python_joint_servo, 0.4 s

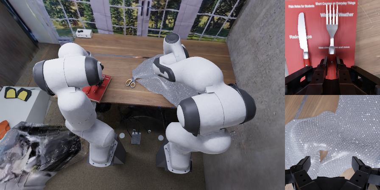R joints -8 -15 21 -144 -10 140 41, 479 -168 247, 22 -16 -96, -89 -43 -14, 80. L joints -22 5 36 -151 -7 155 -10, 409 363 72, -1 0 -100, -25 -97 0, 15. Camera -197 -14 1095, 47 3 -88, 7 -100 1
right.servo_j([-0.138, -0.255, 0.366, -2.507, -0.181, 2.449, 0.708])
right.gripper.move(0.080)
left.servo_j([-0.387, 0.093, 0.630, -2.644, -0.124, 2.710, -0.173])
left.gripper.move(0.015)

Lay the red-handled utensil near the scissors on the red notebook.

right.gripper.move(0.081)
left.servo_j([-0.383, 0.090, 0.631, -2.683, -0.140, 2.750, -0.163])
left.gripper.move(0.000)
